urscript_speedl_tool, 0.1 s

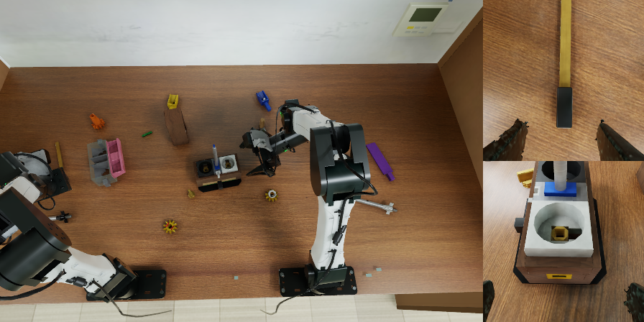R 29 814 390, -80 57 -17, -21 -1 98, 93. L -527 826 318, -21 86 46, 92 1 40, 51. Camera 878, 1 90 43, 100 -2 0

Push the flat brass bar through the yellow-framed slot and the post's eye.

speedl(in_tool([0.003, -0.005, 0.038, 0.00, 0.00, 0.00]), a=5) # right
rq_move(0) # right
speedl(in_tool([-0.025, 0.005, 0.051, -0.03, -0.07, -0.02]), a=5) # left
rq_move(118) # left
